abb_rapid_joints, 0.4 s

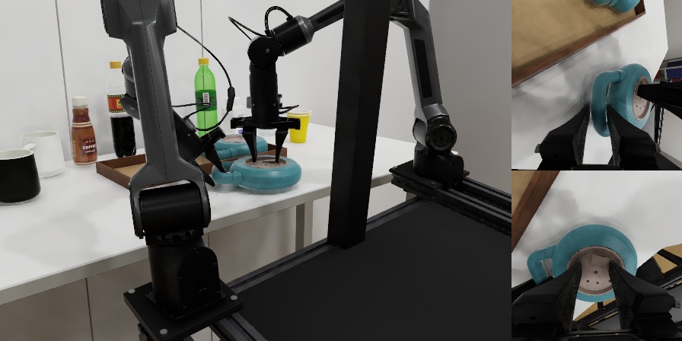R joints 49 105 -74 -6 65 99, 240 -62 62, 7 -9 -99, -73 -68 1, 42. L joints -23 108 -63 -50 50 41, 283 40 27, -13 -64 -76, -47 -63 61, 28. Camera -533 597 315, 75 -61 -27, -63 -77 0
T_ROB_R: MoveAbsJ [49.4,105.1,-74.3,-6.2,65.3,99.4], vmax, fine, tool0;
T_ROB_R: g_MoveTo 41.6;
T_ROB_L: MoveAbsJ [-22.8,107.9,-62.8,-50.3,49.9,41.5], vmax, fine, tool0;
T_ROB_L: g_MoveTo 27.7;

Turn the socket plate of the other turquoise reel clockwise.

T_ROB_R: MoveAbsJ [47.5,100.2,-69.7,-4.9,60.0,33.9], vmax, fine, tool0;
T_ROB_R: g_MoveTo 42.3;
T_ROB_L: MoveAbsJ [-22.1,108.2,-62.9,-49.8,49.7,41.6], vmax, fine, tool0;
T_ROB_L: g_MoveTo 0.0;
